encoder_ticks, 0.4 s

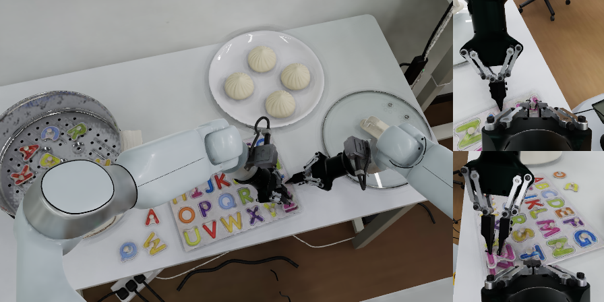R joints -30 36 -28 71 27 4 -52, 462 -221 14, 18 69 -70, 97 -24 1, 0. L joints 162 92 -84 -59 -60 6 41, 411 -198 42, -25 -50 -83, -93 37 6, 8. Camera 118 33 1071, 40 -11 -91, -26 -96 0
1704,2455,1735,2851,2350,2091,1454,0,3891,3089,1089,1375,1363,2114,2511,8

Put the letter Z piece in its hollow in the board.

1704,2455,1733,2851,2349,2086,1454,0,3931,3088,1055,1407,1405,2110,2531,0
